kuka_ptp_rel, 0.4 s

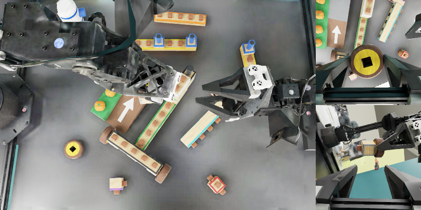R joints -2 -11 67 -9 -68 -73, -16 -93 258, -11 97 20, 22 -17 96, 45. L joints -5 7 -15 8 86 -76, -8 26 300, 13 -22 -97, -32 -93 17, 50. Camera -167 -22 774, 25 5 -97, 3 -100 -4

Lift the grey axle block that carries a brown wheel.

R: PTP_REL {A1 -1.64, A2 -3.48, A3 -1.48, A4 -5.25, A5 12.66, A6 -36.05}
R: GRIP(45.5)
L: PTP_REL {A1 0.00, A2 -0.04, A3 0.05, A4 0.01, A5 -0.03, A6 -0.01}
L: GRIP(10.0)
